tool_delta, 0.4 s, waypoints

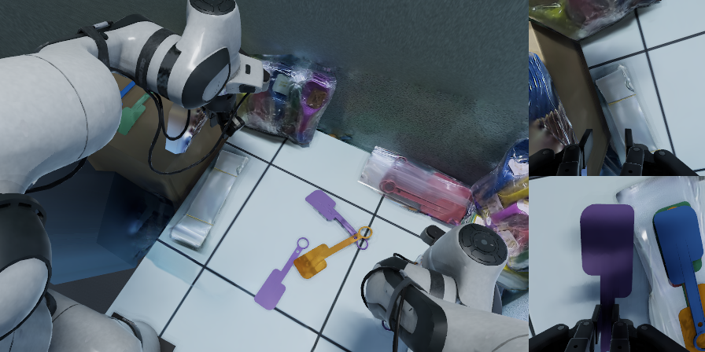R 323 881 168, 3 100 -1, 76 -3 -65, 15. L -102 725 514, -7 100 5, 69 8 -72, 38. Camera 954, 0 88 47, 100 0 0

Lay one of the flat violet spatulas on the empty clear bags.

R506572496498503465486 L514600537496502506499
